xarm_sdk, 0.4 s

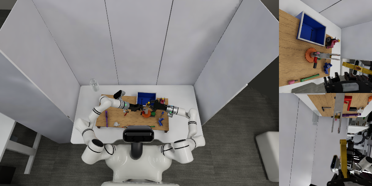R 368 -83 387, 24 97 5, -96 25 -15, 13. L 355 -19 326, 14 -73 -67, 10 -67 74, 22. Camera -162 13 1510, 48 -2 -87, -1 -100 2
right.set_servo_cartesian([368.4, -83.0, 387.0, -70.3, 80.7, 5.4])
right.set_gripper_position(188)
left.set_servo_cartesian([355.4, -18.7, 326.0, 132.4, -1.1, 9.8])
left.set_gripper_position(304)

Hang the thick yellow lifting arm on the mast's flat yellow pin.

right.set_servo_cartesian([402.5, -82.4, 386.1, -120.8, 89.1, -41.9])
right.set_gripper_position(0)
left.set_servo_cartesian([359.7, -0.4, 274.6, 132.2, -13.3, 7.9])
left.set_gripper_position(300)
